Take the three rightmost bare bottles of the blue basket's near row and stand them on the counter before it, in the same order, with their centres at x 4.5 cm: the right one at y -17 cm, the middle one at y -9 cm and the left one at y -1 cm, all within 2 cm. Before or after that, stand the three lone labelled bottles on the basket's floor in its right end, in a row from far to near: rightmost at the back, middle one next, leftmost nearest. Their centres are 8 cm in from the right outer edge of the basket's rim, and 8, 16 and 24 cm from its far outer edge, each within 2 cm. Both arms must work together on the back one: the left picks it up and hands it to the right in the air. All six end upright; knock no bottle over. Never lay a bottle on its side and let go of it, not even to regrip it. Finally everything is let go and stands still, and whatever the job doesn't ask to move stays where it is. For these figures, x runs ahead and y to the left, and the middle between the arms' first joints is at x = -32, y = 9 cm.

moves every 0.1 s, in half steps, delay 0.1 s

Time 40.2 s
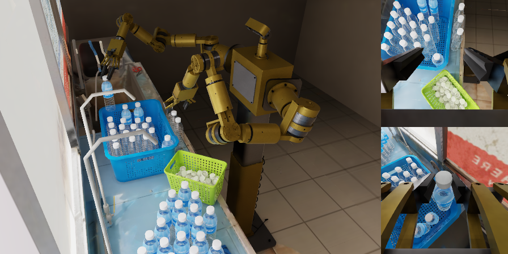C534 R380677626472565429407501538030e449663718 L480682549477582552591500541073e531656471

hold
R500520500
R500540500
R501578504
R501602504
R502620507
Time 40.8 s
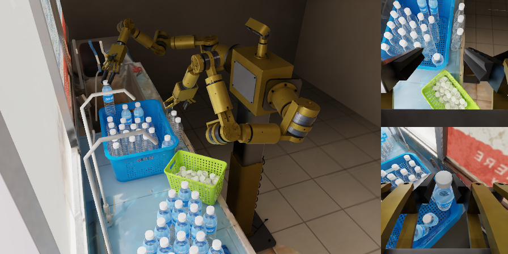C534 R380687626471563428407500537030e450671722 L480682549477582552591500541073e531656471

R502626507
R501626509
R504624508
R504606506
R504588506
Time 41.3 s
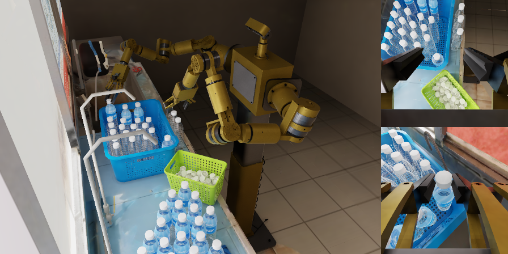C534 R380719627471564429407501538030e454689730 L480682549477582552591500541073e531656471

R503558503
R503542503
R502520501
R500506500
hold
